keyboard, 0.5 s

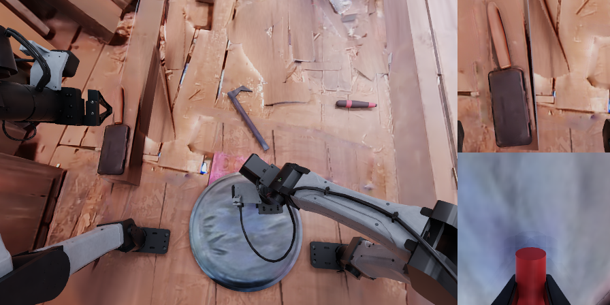R 77 680 86, -14 99 -3, -4 2 100, 18. L -328 402 249, 4 89 46, 100 0 -9, 98. Camera 714, -3 94 33, 100 3 0

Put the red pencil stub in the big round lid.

R> a1 f13 s4 x7
